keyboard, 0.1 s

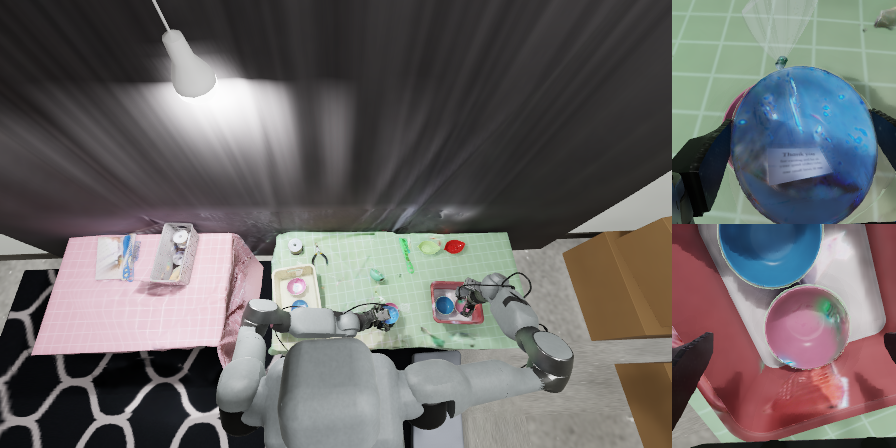R 543 1448 258, 0 100 0, 39 0 92, 99. L 225 1500 217, 65 72 22, 30 2 -95, 77. Camera 1560, -1 91 41, 100 1 0

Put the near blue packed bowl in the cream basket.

R> a23 r3 s1 q3 L> r3 s1 x17
